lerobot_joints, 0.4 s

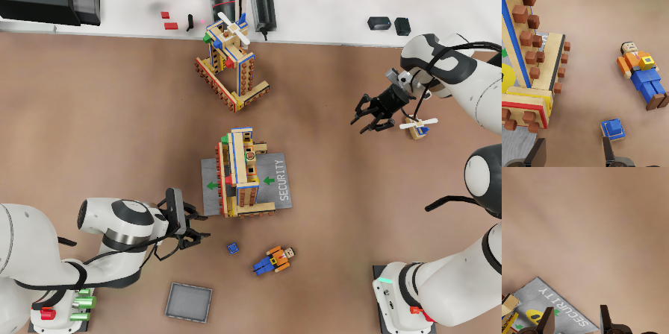R joints 28 17 -30 -117 40 107 10, 499 -405 178, -24 50 -83, -59 -76 -28, 44. L joints -60 -7 -12 -154 -139 165 141, 159 98 142, 7 -69 -72, -98 -20 10, 52. Camera -12 -4 1117, 35 -4 -93, 0 -100 4
{"right_j1.pos": 27.8, "right_j2.pos": 16.8, "right_j3.pos": -29.5, "right_j4.pos": -116.8, "right_j5.pos": 40.2, "right_j6.pos": 107.2, "right_j7.pos": 9.9, "right_grip.pos": 50, "left_j1.pos": -59.6, "left_j2.pos": -6.9, "left_j3.pos": -11.8, "left_j4.pos": -154.4, "left_j5.pos": -138.5, "left_j6.pos": 164.6, "left_j7.pos": 140.7, "left_grip.pos": 58}

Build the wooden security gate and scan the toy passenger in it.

{"right_j1.pos": 21.3, "right_j2.pos": 30.0, "right_j3.pos": -30.2, "right_j4.pos": -100.4, "right_j5.pos": 29.3, "right_j6.pos": 102.2, "right_j7.pos": -5.4, "right_grip.pos": 50, "left_j1.pos": -65.4, "left_j2.pos": 0.0, "left_j3.pos": -16.3, "left_j4.pos": -148.9, "left_j5.pos": -105.1, "left_j6.pos": 178.6, "left_j7.pos": 122.7, "left_grip.pos": 58}
